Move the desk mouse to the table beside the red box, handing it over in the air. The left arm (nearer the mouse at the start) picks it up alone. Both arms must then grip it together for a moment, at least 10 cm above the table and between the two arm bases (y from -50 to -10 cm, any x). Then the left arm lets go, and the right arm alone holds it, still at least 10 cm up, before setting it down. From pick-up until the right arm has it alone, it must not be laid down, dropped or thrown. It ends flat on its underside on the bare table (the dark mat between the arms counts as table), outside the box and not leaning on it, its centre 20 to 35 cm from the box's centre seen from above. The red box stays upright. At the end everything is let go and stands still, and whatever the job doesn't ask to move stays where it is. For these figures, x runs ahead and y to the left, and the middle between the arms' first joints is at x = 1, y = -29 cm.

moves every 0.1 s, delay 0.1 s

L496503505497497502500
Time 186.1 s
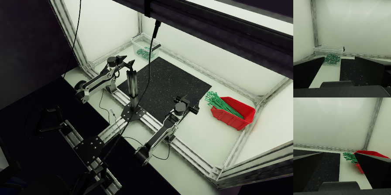C554 R580690389567505574574494433088 L473691489565505576576494435088

L491504509495494504500
L482508517490489508500
L476511522487485510500
L469514525483482510500
L466516525481481510500
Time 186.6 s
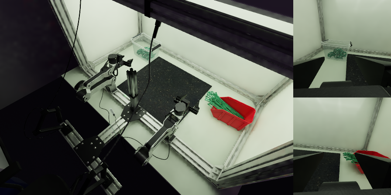C554 R580690389567505574574494433088 L466695496552522583585495448088

L463517523480481510500
L462517521479481509500
L460517518478481507500
L459518516478480506500
L458518513478480505500
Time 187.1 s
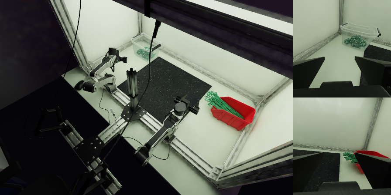C554 R580690389567505574574494433088 L449704505520555581597496478088

L457519511478480504500
L460517507480482502500
L464516504482484501500
L473512502487488500500
L481508502490491499500
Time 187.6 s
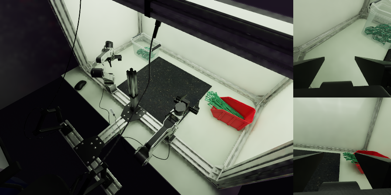C554 R580690389567505574574494433088 L431712509497579561600499506088

L490504501495495499500
L495501501498497500500
L498500501
hold
hold
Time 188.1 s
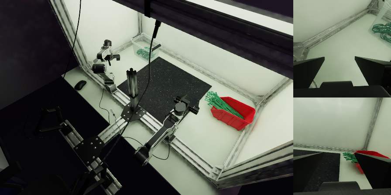C554 R580690389567505574574494433088 L427714509494583555599499512088

L499498500
L499499500
hold
hold
L491499495500501500500
L483498489499503499500
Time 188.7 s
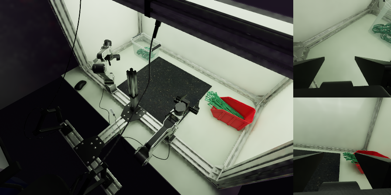C554 R580690389567505574574494433088 L427713509494583555599499512088

L469498480497504499500
L460497474497505500500
L450497467496505500500
L446498464495506499500
L444501462494505499500
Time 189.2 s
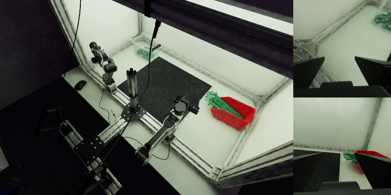C554 R580690389567505574574494433088 L410713497500587550600501498088

L445504461492505498500
L447506459492506498500
L447508459493507498500
L449510459493507498500
L449511458493508498500
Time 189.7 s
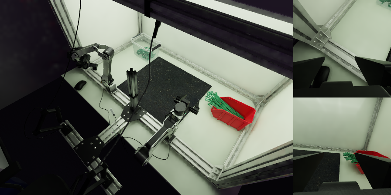C554 R580690389567505574574494433088 L385715477506592539598501482088

L450513457493508499500
L450515456494506500500
L457514460496504499500
L463513464497503499500
L474511474
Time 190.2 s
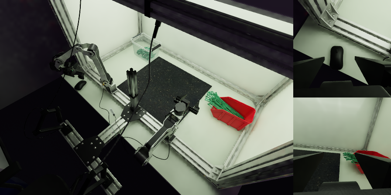C554 R580690389567505574574494433088 L363720457509596528595500470088

L481508482
L491504492
L496502496
hold
hold
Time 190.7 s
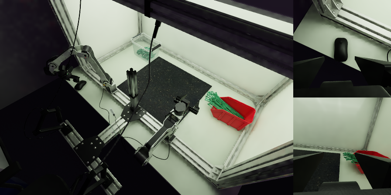C554 R580690389567505574574494433088 L357723451510596527595499469088

hold
L502509499
L503518500
L504532503500502499500
L506541506
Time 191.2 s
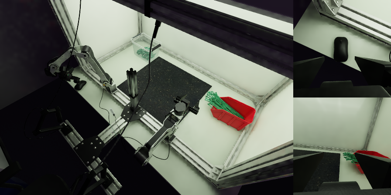C554 R580690389567505574574494433088 L357726451510596527595499469088

L507540509
L508534510
L506524508
L504517506
L502509505
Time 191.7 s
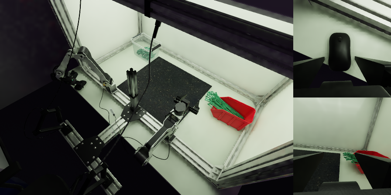C554 R580690389567505574574494433088 L359741454511596527595498467088

L501504503
L500501502
L500501502
L500501502
L500501502
hold
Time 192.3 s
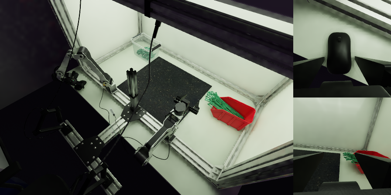C554 R580690389567505574574494433088 L359743454511596527594498467088

hold
hold
hold
L500500500501500501460
L500500500501500501460
L500499500500500500460
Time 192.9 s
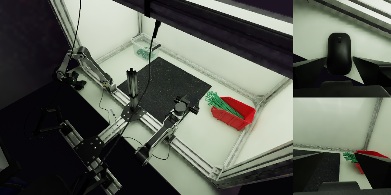C554 R580690389567505574574494433088 L359743455511596527594498467069

L500499500500500500460
L500499499500500500460
L500500499500500500460
L500489500
L501479501
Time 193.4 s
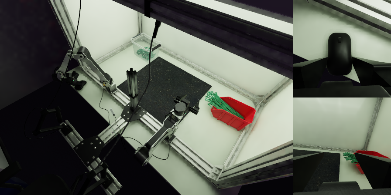C554 R580690389567505574574494433088 L359743455512596527594498467064

L504460504
L505448507
L515440516
L522437523500501503490
L535446533501506503490
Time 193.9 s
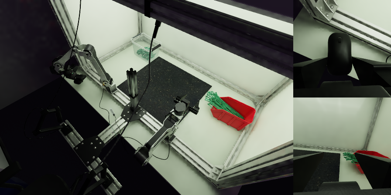C554 R580690389567505574574494433088 L365724458513595527595496468064

L542456539501510503490
L550471544501514502490
L555482546501517501490
R498499502497498500500 L557490546501519501490
R496499505493496500500 L559493544500520500490
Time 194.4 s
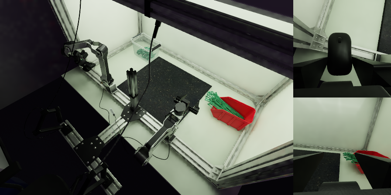C554 R580690389567505574574493433088 L386708478516596524587498451064

R493498509488493500500 L562495539500521500490
R490498511484490500500 L565496534501522500490
R488497515482486500500 L568496524501522501490
R488496517480485501500 L570496518501523501490
R489497518480484502500 L571497508501523501490
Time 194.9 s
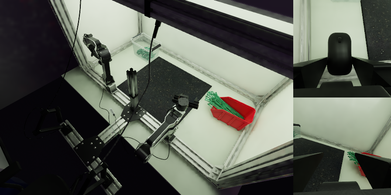C554 R575689394555521581583478449088 L417706494524596517566497425064

R488498519480483502500 L571498501501524500490
R489499520481482502500 L571498492501524500490
R488498521482481503500 L571498488502524500490
R489499522483480504500 L570498482502525501490
R489499523484479504500 L568498479501525500490
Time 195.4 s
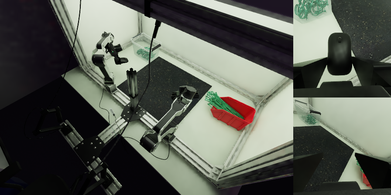C554 R568688403529547583593467486088 L451706492528596507533497406064

R490500524486478505500 L567499474501524500490
R491501525487478505500 L566500472501524500490
R492502526488478506500 L567499470501524500490
R491503527489477507500 L566499470500523500490
R493504529490477509500 L566500469500522500490
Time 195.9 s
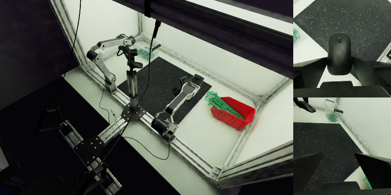C554 R562686413496564577592472528088 L482705479529596496495498400064

R494505530491477510500 L566501469500521500490
R495507532494477511500 L567501469500521500490
R495509534495477512500 L567501469500520500490
R496513535497478513500 L567501470500518501490
R497515537498478515500 L567501469500517501490
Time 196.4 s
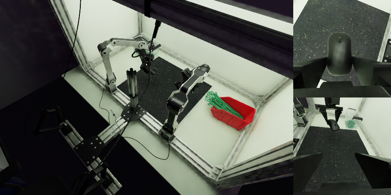C554 R558685425458566562575487565088 L512705464526596487461498408064

R498518534499482514500 L560502473500513500490
R500520532499486514500 L552503476500509500490
R500518524499490511500 L537503483500504501490
R500515518499493508500 L528501487
R500510510499497504500 L514501494
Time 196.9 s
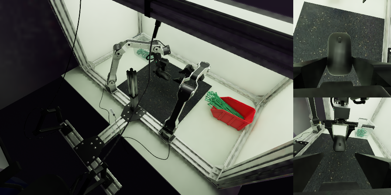C554 R558690438432554549557498582088 L536705453524596483447498415064

R499504505 L506500498
hold
hold
hold
R493504504
R487508508
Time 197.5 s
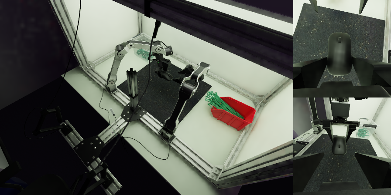C554 R558692440430553548556500583088 L538705452524596483447498415064

R477515512
R471519515
R471519513
R475517510
R482512506
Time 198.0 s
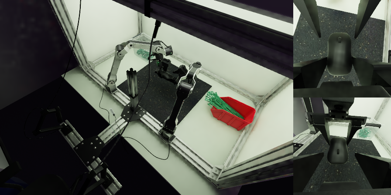C554 R548699447429552548556500583088 L538705452524596483447498415064

R487509504
R494505502499499500460
R498503500500499500460
R500502499500500500460
R500502499500500499460
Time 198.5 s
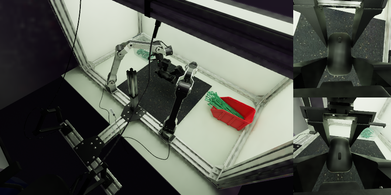C554 R544701448429552547555501583064 L538705452524596483447498415064

R501501500500500499460
R501501500500500499460
hold
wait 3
L500500500500500500525
L500500500500500500525
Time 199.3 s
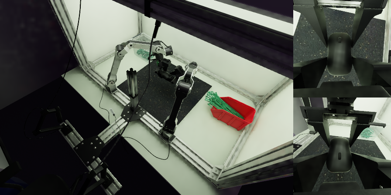C554 R544701448429552547555501583064 L538705452524596483447498415065

L500500500500500500521
R498498500
R498498500
hold
hold
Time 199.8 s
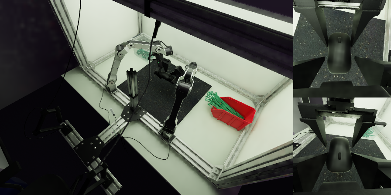C554 R544702448430553547556500583064 L538705452523596483447498415087

R507499493 L497490502
R515499486 L494479504
R527499476499505501490 L485465507
R536499471499509501490 L477457510
R537499469499517501490 L464465510
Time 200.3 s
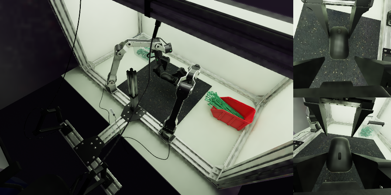C554 R549702443430553548557500582064 L534698452521596483446496416087

R535499471500525500490 L456477507
R531499472501528499490 L459489504
R528499472502528498490 L468495503
R526501474502528498490 L484497502
R524503475501527498490 L493500501
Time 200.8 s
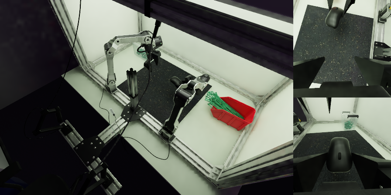C554 R565704431454552572585502552064 L518689454524596483447498415087

R523506476501527498490
R523508477501528498490
R522512478501527498490
R521514479501527498490
R520518479500527499490
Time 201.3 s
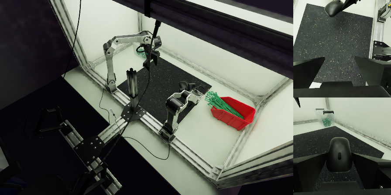C554 R576708422493552585600501508064 L517690454523596483447498415087

R518522480500527499490
R516527482500527499490
R514532483500526500490
R509540486499519501490
R507548487498514502490
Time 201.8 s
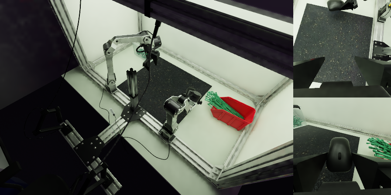C554 R587718415533549580593499462064 L517690455523596483447498415087

R503547489497507503490
R500544490496502504490
R499534492496501504490
R501525494497502502490
R501515496
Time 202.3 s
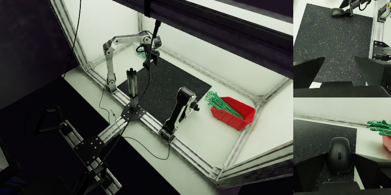C554 R589733413539550577589500455064 L517690455523596483447498415087

R501509496
R501504497
R502501498
R502501498
R502501498
R502501498
R501501499
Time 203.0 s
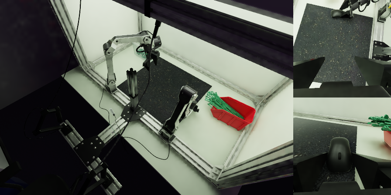C554 R589735412539551576589500454064 L517690455523596483447498415087

hold
hold
hold
R500501499499500501525
R500501500500500501525
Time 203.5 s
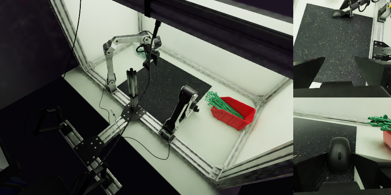C554 R589736412540551576589500454066 L517690455523596483447498415087

R500500500500500500521
hold
hold
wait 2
R499492499
R499485498
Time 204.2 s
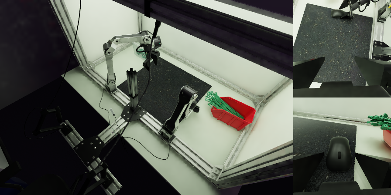C554 R589736411539552576589501454087 L517690455523596483447498415087

R499470497
R499459496
R501452498503499496500
R502450499505499495500
R504457501505500495500
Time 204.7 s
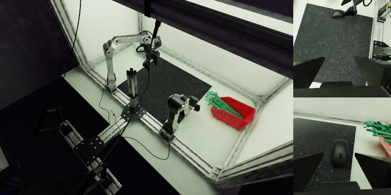C554 R587726408537557574589502454087 L517690455523596483447498415087

R503467500504500496500
R502481501503500497500
R502490501
R501496500
hold
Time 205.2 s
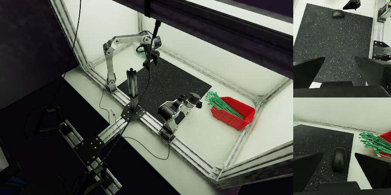C554 R587717408539552576589500454087 L517690455523596483447498415087

hold
hold
hold
hold
hold
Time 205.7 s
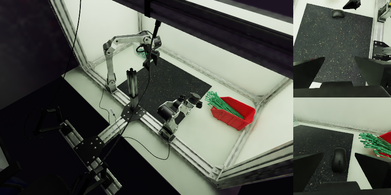C554 R587716408539552576589500454087 L517690455523596483447498415087

hold
hold
hold
hold
hold
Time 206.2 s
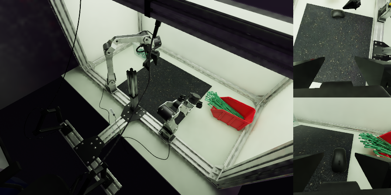C554 R587716408539552576589500454087 L517690455523596483447498415087

hold
hold
hold
hold
hold
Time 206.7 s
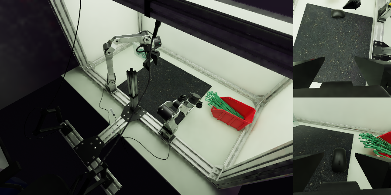C554 R587716408539552576589500454087 L517690455523596483447498415087

done
